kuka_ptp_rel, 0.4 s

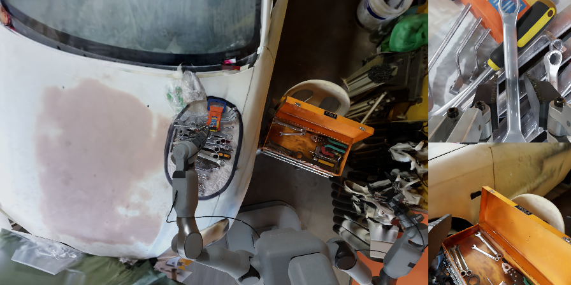R joints -124 55 121 119 66 -33 -56, 300 -457 132, 90 35 -26, 36 -93 -1, 100. L joints 109 49 -72 -64 -61 34 64, 643 319 77, 31 -20 -93, -84 -52 -17, 24. Camera 514 274 1492, 5 -1 -100, -16 -99 0

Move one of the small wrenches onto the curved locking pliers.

L: PTP_REL {A1 -0.05, A2 -0.11, A3 -0.09, A4 -0.18, A5 0.08, A6 0.03, A7 -0.13}
L: GRIP(0.0)
